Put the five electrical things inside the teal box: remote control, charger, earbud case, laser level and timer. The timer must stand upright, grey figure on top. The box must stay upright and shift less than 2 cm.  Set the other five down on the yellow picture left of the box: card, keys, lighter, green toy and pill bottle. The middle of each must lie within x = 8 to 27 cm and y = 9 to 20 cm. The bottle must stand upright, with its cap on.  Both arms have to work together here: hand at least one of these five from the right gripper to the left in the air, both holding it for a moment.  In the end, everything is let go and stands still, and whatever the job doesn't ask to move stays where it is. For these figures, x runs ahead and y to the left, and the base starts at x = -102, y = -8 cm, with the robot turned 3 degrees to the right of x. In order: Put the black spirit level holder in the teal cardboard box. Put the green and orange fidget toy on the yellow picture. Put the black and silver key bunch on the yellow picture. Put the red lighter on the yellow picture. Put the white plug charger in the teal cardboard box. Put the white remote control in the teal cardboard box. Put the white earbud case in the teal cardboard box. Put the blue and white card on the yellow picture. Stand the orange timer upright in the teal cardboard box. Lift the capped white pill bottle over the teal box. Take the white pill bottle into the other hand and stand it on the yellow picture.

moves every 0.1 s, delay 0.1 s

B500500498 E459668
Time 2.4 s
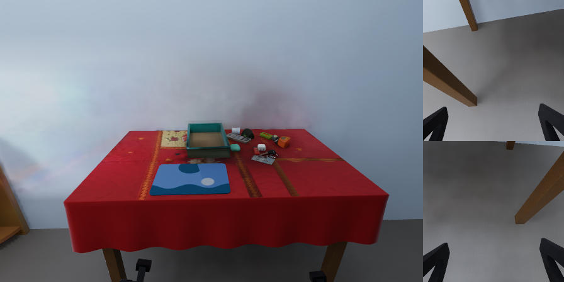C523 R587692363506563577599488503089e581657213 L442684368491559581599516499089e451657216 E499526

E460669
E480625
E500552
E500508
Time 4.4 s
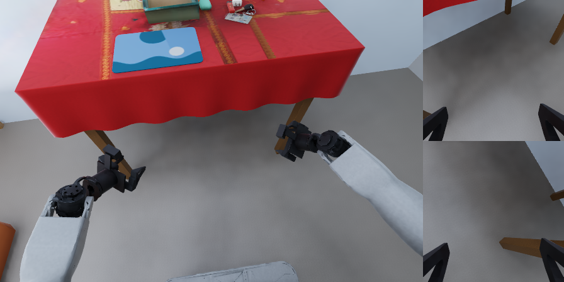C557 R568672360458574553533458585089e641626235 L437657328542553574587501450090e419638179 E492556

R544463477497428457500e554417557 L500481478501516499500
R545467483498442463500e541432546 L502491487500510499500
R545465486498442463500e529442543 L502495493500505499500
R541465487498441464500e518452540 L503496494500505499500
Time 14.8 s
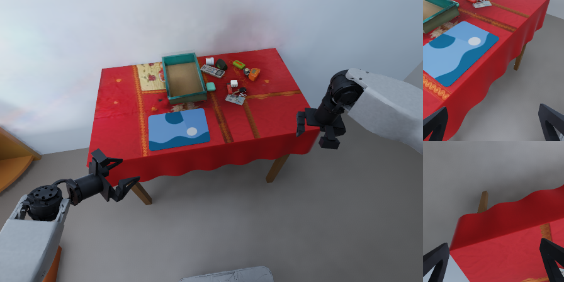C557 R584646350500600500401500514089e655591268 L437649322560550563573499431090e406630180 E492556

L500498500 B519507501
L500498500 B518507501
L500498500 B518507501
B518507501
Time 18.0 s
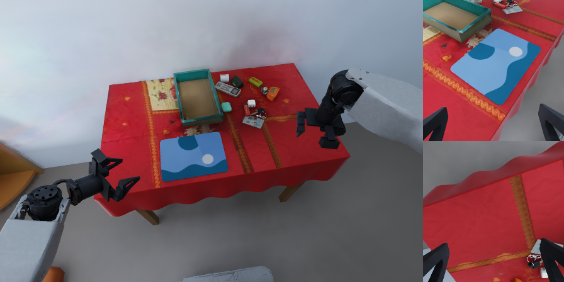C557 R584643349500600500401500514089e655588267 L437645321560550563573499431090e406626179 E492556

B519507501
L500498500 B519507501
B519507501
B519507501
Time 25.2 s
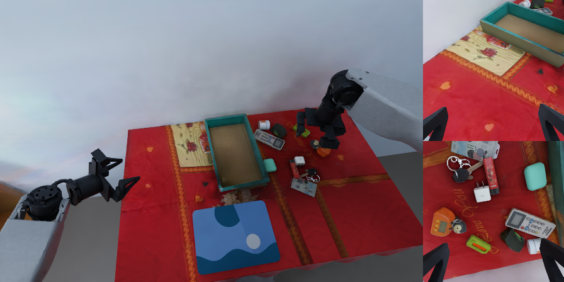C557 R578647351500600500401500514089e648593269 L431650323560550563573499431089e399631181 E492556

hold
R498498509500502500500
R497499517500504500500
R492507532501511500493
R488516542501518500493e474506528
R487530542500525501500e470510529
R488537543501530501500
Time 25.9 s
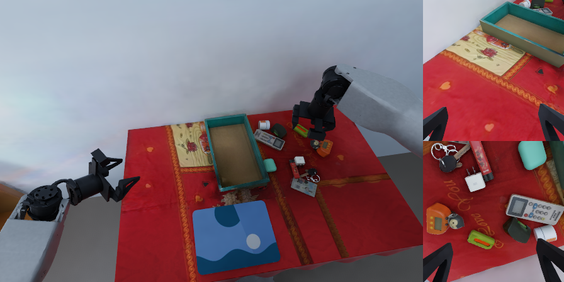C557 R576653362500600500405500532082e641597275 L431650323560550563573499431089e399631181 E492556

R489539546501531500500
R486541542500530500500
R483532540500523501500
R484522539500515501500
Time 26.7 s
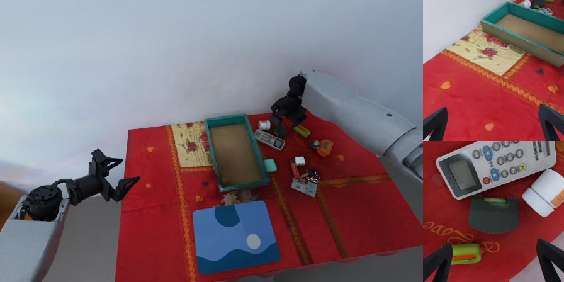C557 R571677388500600500436500577082e617606291 L431650323560550563573499431089e399631181 E492556

R499507500 L500498500
R498504499
R498502499
R498502499
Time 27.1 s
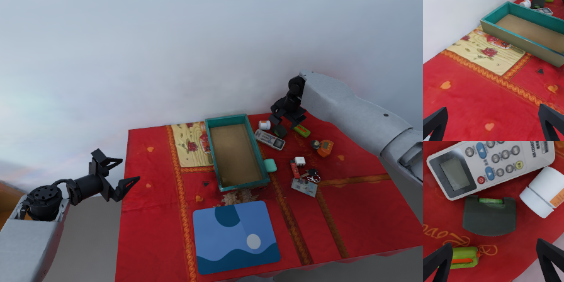C557 R571679389499600501436499577082e615606292 L431650323560550563573499431089e399631181 E492556

R498501499
R498501499
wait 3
L499498500
hold
hold
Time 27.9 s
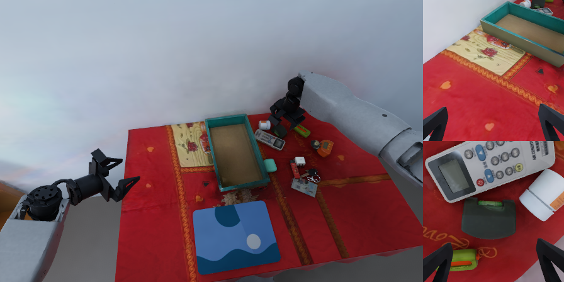C557 R570679389499600500436499577082e615607292 L431650323560550563573499431089e399631181 E492556

R500498500 L500498500
R500498500 L500498500
R500498500
R501501499500503500500 L500498500
R503504499500505500500
R504515498500507500500
R505524498500508500500 L500498500
R503527498500505500500
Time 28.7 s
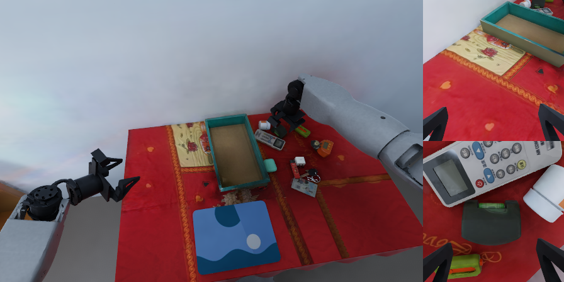C557 R572684389499600501442499581082e614608291 L431650323560550563573499431089e399631181 E492556

R500525498
R499513500
R499505500
R500499501500500500467
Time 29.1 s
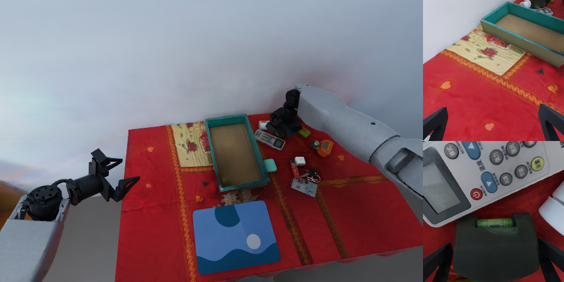C557 R572692388499600501444499583082e611611290 L431650323560550563573499431089e399631181 E492556

R500497501500500500467
R500497501500500499479
R501497501500500499487
R500497501500500500487
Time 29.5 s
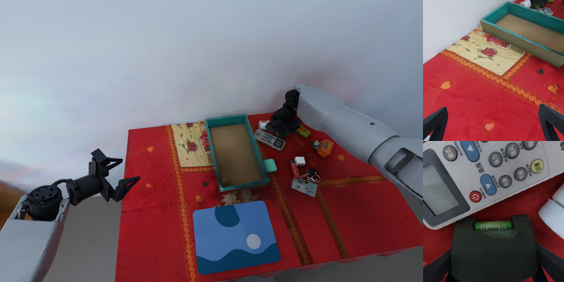C557 R572693388499600500444499583062e611611290 L431650323560550563573499431089e399631181 E492556

R500498500500500500487 L500498500
R500498500
R500498500
R500498500
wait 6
L500498500
R500498500
hold
hold
R501496501
R501494502
R502487503
R503478504
R499463502
R496451499 L500498500
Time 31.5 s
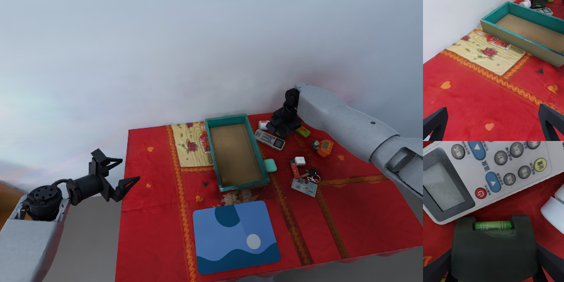C557 R572690387501600499444501583062e612610290 L431650323560550563573499431089e399631181 E492556

R484446490
R474449481
R462465469
R456478463
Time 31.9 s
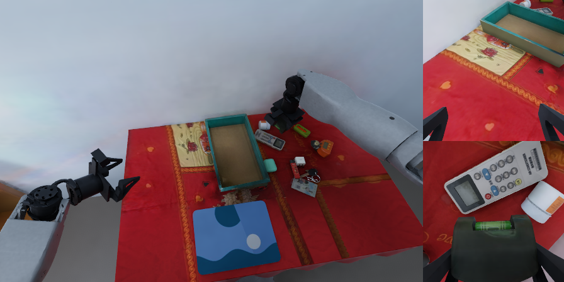C557 R565672382501600500445500583062e618607289 L431650323560550563573499431089e399631181 E492556

R451491455500500501490
R449498451e500503495
R447500450e496503498
R445496453500500500490
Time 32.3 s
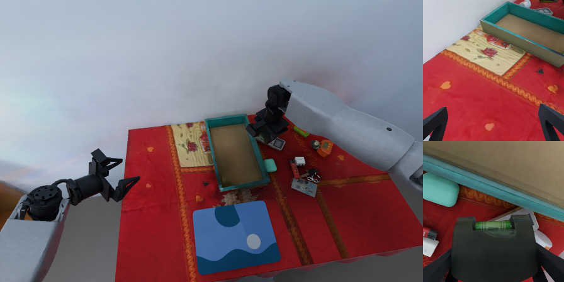C557 R545670365501600500445501584062e619609287 L431650323560550563573499431089e399631181 E492556

R446491460
R448495460
R454503461e487502505
R459509462e487501506
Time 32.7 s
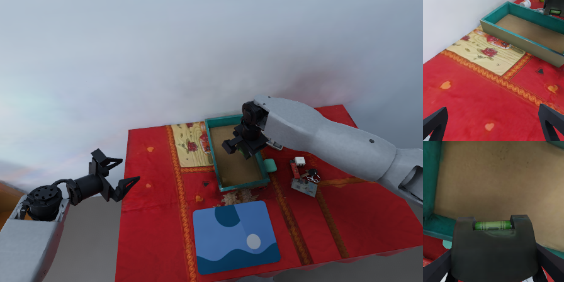C557 R525669349501600500446500584062e614613287 L431650323560550563573499431089e399631181 E492556

R473509478
R482505494
R492507500
R498508499e501494503 L500498500
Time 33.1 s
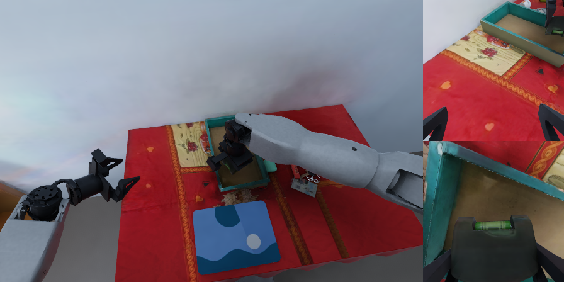C557 R514674339500600500445500583062e609614288 L431650323560550563573499431089e399631181 E492556

R501506500e503492504
R503501502
R502493508 L500498500
R502493507 L500498500
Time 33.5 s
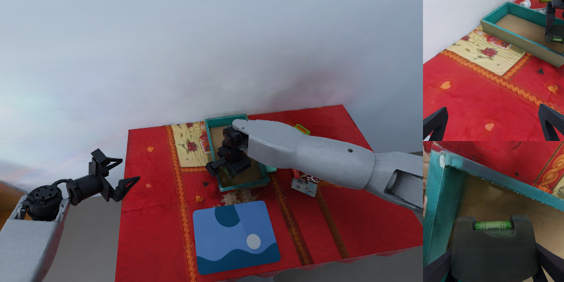C557 R513679337500600498444501583062e609614289 L431650323560550563573499431089e399631181 E492556

R502495505
R502495504 L500498500
R502495504 L500498500
R501495503
R501496502 L500498500
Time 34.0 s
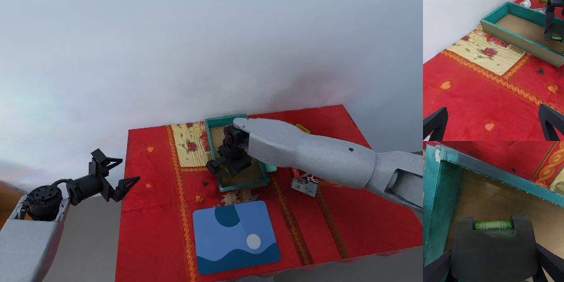C557 R514678338500600499445501583062e609614289 L431650323560550563573499431089e399631181 E492556

R500497501 L500498500
R500498501
hold
R500498500
R500498500 L500498500
R500498500 L500498500
hold
R500498500
L500498500
L500498501
hold
R499502502
R498505503500501500490
R498518504
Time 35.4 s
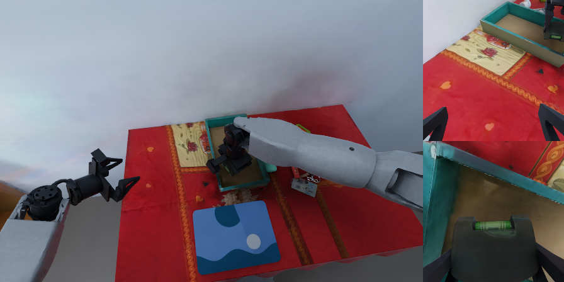C557 R514678339500600500446500584062e609614289 L431650323560550563573499431089e399631181 E492556

R496528502
R496530497
R496526493 L500498500
R498516493
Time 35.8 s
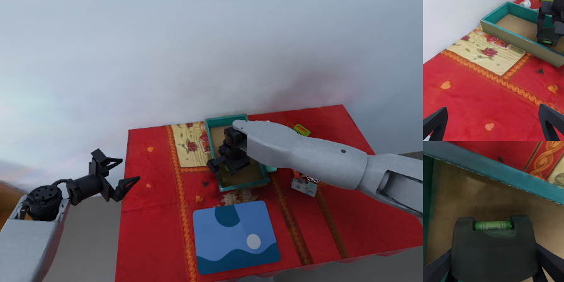C557 R514687343500600501447499585062e607616288 L431650323560550563573499431089e399631181 E492556

R497507495 L500498500
R498503496500499501514
R497501497500499501514 L500498500
R498501496499500500512e500496502
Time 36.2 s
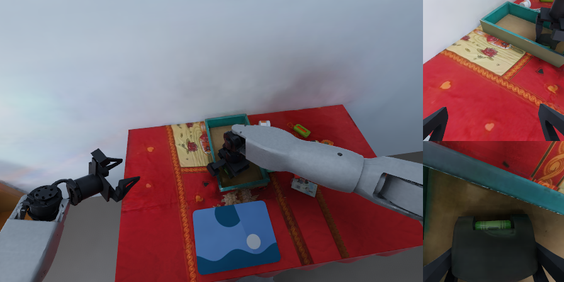C557 R514690342500600501446499584068e606618287 L431650323560550563573499431089e399631181 E492556

R499501496
R499500497
R499498499
R500499498 L500498500
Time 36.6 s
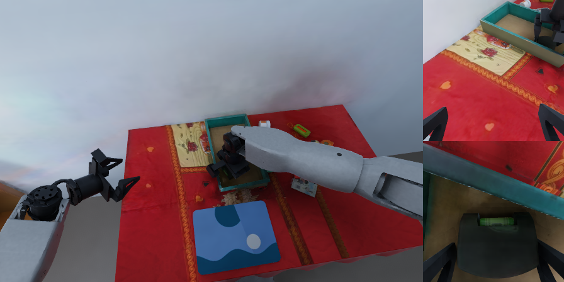C557 R514690341500600501446499584075e606617287 L431650323560550563573499431089e399631181 E492556

L500498500
hold
R499498500
hold
R500498500
hold
hold
L500498500
R500498500
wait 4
R500492500
R501485501
R511471507500504501500 L500498499
R520461513501508502500
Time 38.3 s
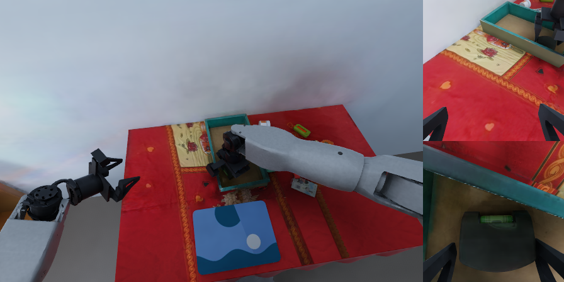C557 R514688341500600500447500585075e607616288 L431650323560550563573499431089e399631181 E492556

R537463524501514502491
R547471530501518503491 L500498500
R558485532500524503494
R564494534500527504500
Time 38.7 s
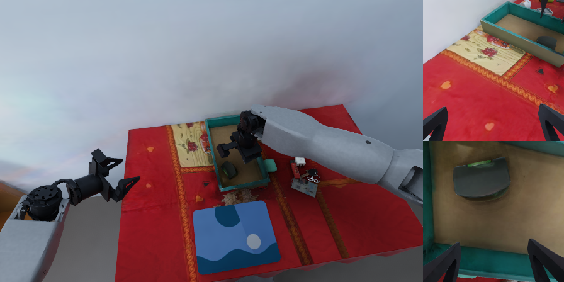C557 R526674350494600502465496594066e616611286 L431650323560550563573499431089e399631181 E492556

R567503531499529504500 L500498500
R567507530499529504500
R563507528499528504500
R559505528499526504500
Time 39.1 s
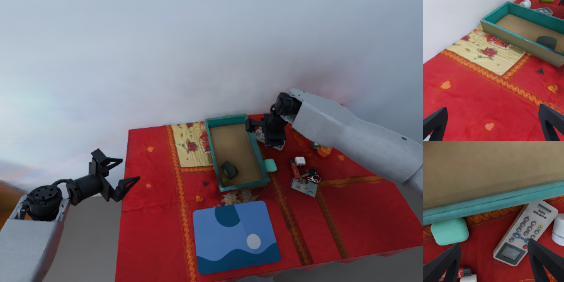C557 R550672365488599507505494600066e626610280 L431650323560550563573499431089e399631181 E492556

R560504529499527505500 L500498500
R561504530499528505500e502509486
R564505531499528505500e498509489
R560508529498527505500
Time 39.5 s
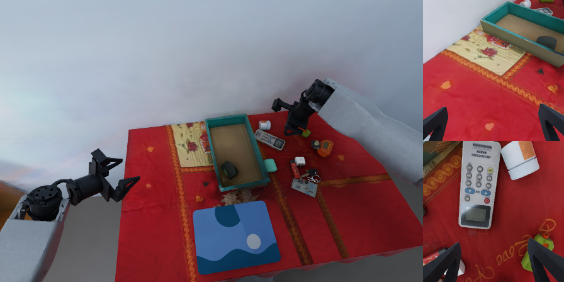C557 R574671379484598513543495590066e629612275 L431650323560550563573499431089e399631181 E492556

R546512522498522505500
R537513520499517504500 L500498500
R522517511499510503500
R510519505499505502500
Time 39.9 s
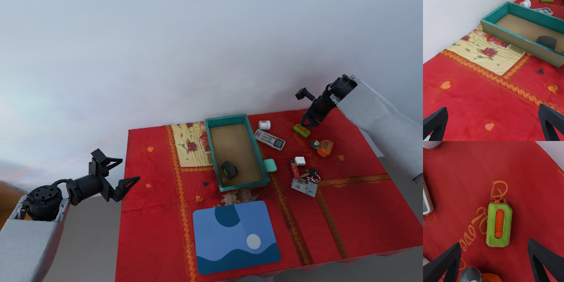C557 R594674389484597518568498574066e627614274 L431650323560550563573499431089e399631181 E492556

R502517500
R497514498
R497509498
R499505498 L500498500
